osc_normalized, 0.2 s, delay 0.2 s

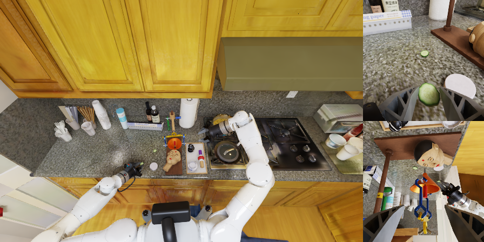R 516 -182 287, 10 80 -59, -99 14 1, 52. L 463 232 66, 71 -49 -51, -56 -83 1, 26. Camera -87 -37 1111, 67 -4 -74, -6 -100 -1

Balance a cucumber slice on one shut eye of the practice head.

[0.000, 0.000, 0.000, 0.000, 0.000, 0.000, -0.33, 0.082, -0.303, 0.065, -0.011, -0.003, -0.274, 0.40]
